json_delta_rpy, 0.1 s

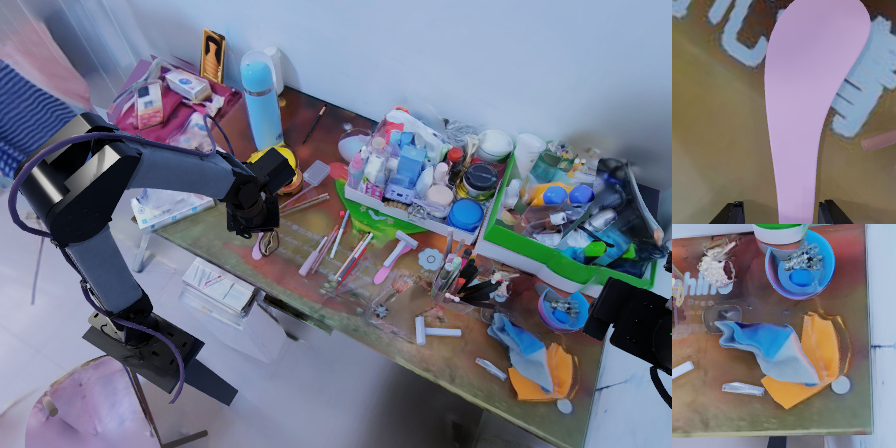R 275 -358 314, 47 1 -88, -2 -100 -2, 90. L 299 251 15, 19 14 -97, 56 -83 -1, 24. Camera -17 -110 800, 44 24 -87, 47 -88 0

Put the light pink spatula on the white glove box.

{"left": {"position": {"x": -0.9, "y": 0.1, "z": 0.1}, "grip": 0.26}}
